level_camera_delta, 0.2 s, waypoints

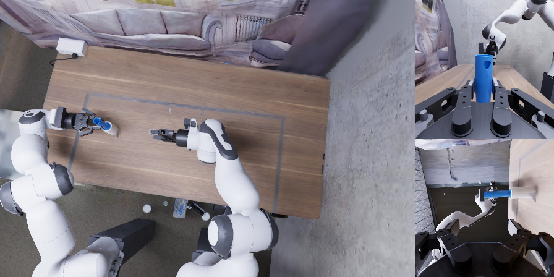R -243 1205 245, -99 1 13, 0 100 -4, 85. L -502 1254 306, 100 -1 -8, -8 2 -100, 28. Camera 1426, 0 98 18, 100 0 0

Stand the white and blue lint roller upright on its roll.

R499497497505501500501 L497511497498507502472
